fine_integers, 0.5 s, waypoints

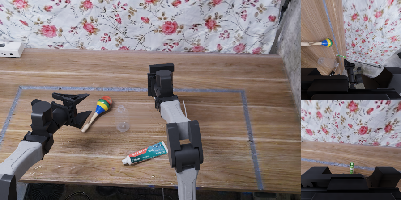R 595 -143 124, 91 16 -40, 16 -99 -3, 48. L 406 109 238, 88 -42 -23, 26 2 97, 74. Camera -330 -138 1166, 63 2 -77, 3 -100 0
59523,-14315,12441,-25305,-1788,-16616,4835,40616,10881,23773,15012,10937,7040,7382

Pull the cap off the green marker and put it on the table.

60023,-14260,12920,-25100,-2167,-16953,4793,40694,10831,23165,15258,10778,7187,7378
